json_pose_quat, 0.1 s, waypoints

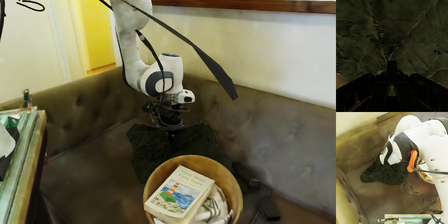R 528 228 118, 0 0 -100, 53 -85 0, 0. Camera 249 -505 663, 30 83 -48, 94 -34 -1
{"arm": {"position": [0.528, 0.228, 0.118], "rotation": [0.002, 0.961, 0.275, 0.002], "gripper": 0.000}}

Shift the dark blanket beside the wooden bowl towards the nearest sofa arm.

{"arm": {"position": [0.536, 0.224, 0.103], "rotation": [-0.001, 0.961, 0.276, -0.001]}}
